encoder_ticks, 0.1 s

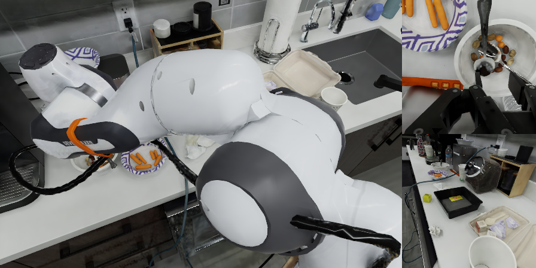R joints -28 29 38 -96 -29 128 30, 709 39 135, 18 -7 -98, 17 98 -4, 39. Camera 165 112 759, 43 -41 -80, -68 -73 0
1735,2377,2477,956,1722,3499,2387,39

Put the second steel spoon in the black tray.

1727,2437,2490,1051,1768,3380,2301,40
